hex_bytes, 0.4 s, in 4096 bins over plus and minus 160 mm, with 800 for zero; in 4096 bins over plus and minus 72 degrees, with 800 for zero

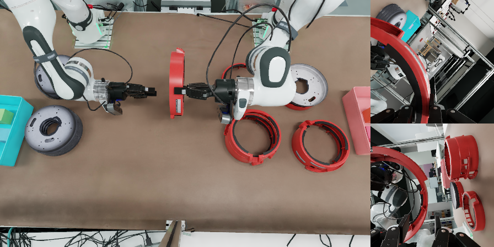R -129 813 416, 100 -2 -3, 2 98 18, 41. L -19 627 328, -100 0 3, -2 -76 -65, 19. Camera 1056, 0 95 33, 100 0 0

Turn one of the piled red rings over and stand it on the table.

8057FB8028008008008528087FE800800800800FEB
